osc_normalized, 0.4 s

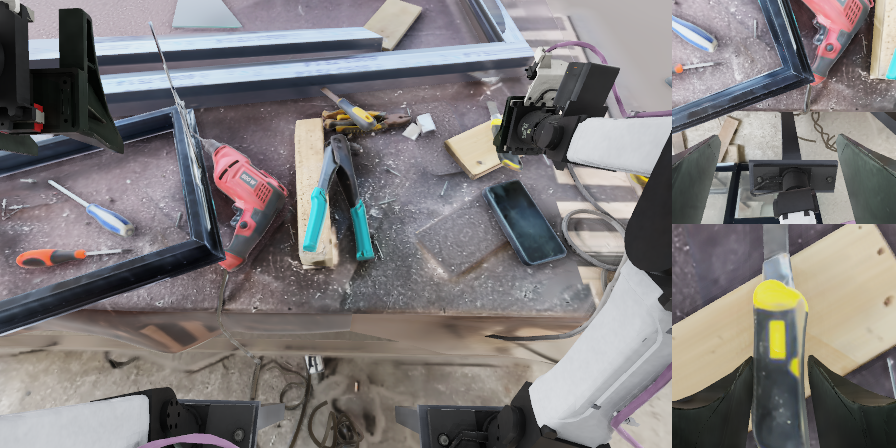R 525 -333 41, 78 0 -62, -1 -100 0, 38. L 275 275 316, 46 -1 -89, 2 -100 2, 87. Camera 52 1 570, 46 2 -89, 2 -100 -1

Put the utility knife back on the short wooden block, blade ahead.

[0.004, -0.005, -0.073, 0.003, -0.009, -0.001, 0.23, 0.000, 0.000, 0.000, 0.000, 0.000, 0.000, -1.00]
